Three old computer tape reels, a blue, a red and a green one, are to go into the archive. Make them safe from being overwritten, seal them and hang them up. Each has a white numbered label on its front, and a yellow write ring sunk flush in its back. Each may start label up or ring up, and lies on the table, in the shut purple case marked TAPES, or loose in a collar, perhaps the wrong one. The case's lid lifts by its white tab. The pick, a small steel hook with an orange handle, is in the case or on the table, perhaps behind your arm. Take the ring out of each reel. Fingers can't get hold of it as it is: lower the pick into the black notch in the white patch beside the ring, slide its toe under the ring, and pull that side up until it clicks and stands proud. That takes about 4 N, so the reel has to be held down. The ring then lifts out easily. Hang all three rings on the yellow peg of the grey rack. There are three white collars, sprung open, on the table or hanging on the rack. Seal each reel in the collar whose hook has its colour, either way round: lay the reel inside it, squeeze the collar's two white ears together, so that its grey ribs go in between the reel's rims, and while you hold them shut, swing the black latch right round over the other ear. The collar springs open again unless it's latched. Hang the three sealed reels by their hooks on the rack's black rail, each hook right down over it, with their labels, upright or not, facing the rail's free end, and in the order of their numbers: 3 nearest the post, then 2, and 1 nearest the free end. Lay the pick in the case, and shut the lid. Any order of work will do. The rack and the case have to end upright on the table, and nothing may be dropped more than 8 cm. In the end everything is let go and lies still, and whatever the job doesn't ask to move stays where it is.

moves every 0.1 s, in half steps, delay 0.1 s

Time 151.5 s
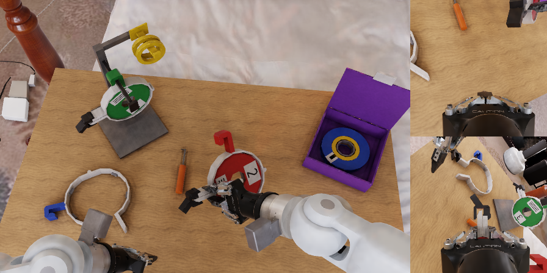C562 R497711331436562546481430569020e614642242 L473733299545587521584467458000e353657259

R412500572538496517490e462572558
R412504572540496517490e454582558
R416510573538500517490
R416512573539500515490 Le501488504
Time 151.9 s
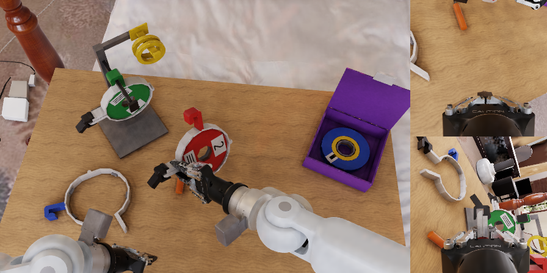C562 R479710346428538559489411544020e605655254 L473733299545587521584467458000e353656259

R419518576545502512490 Le501486506
R421528578547504511490
R427534579538504509490e400592543
R436534581531506504490e399582537
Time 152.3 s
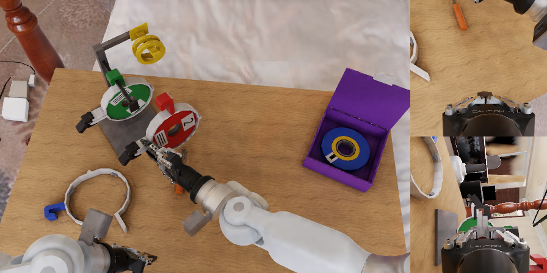C562 R461712361426509567498401512020e588670266 L473733299545587521584467458000e353655259

R447514585519506503490
R449506583504504501490
R451494572
R448492561
